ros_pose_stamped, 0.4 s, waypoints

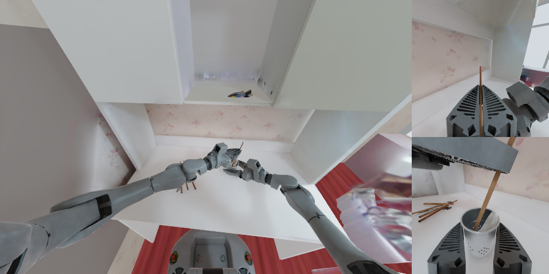R 546 -131 56, 63 68 -37, 73 -68 1, 101. L 543 -169 197, 56 -80 -22, -82 -57 1, 5. Base. Camera 55 23 699, 78 1 -63, 0 -100 -1
right_pose: {position: {x: 0.5465, y: -0.1311, z: 0.0562}, orientation: {x: -0.758, y: -0.333, z: -0.515, w: 0.223}}
right_gripper: {position: 0.1006}
left_pose: {position: {x: 0.5429, y: -0.1694, z: 0.1975}, orientation: {x: 0.695, y: -0.358, z: 0.552, w: 0.291}}
left_gripper: {position: 0.0054}
base: {forward: 0.0000, left: 0.0000, turn_left: 0.000}

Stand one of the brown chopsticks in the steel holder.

right_pose: {position: {x: 0.5465, y: -0.1309, z: 0.0563}, orientation: {x: -0.758, y: -0.333, z: -0.515, w: 0.223}}
right_gripper: {position: 0.0954}
left_pose: {position: {x: 0.5427, y: -0.1681, z: 0.1881}, orientation: {x: 0.695, y: -0.358, z: 0.552, w: 0.291}}
left_gripper: {position: 0.0009}
